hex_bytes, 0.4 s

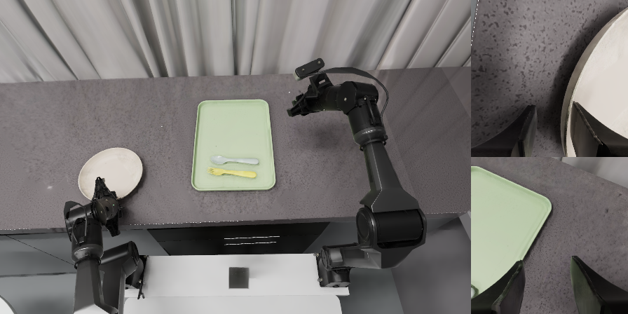R 176 577 554, -29 71 64, 87 -8 49, 36. L -368 777 336, -16 84 52, -27 -54 80, 27. Camera 798, -1 84 54, 100 1 0

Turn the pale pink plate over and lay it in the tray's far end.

800800800800800800A267FF8027FE7F9800807FFF
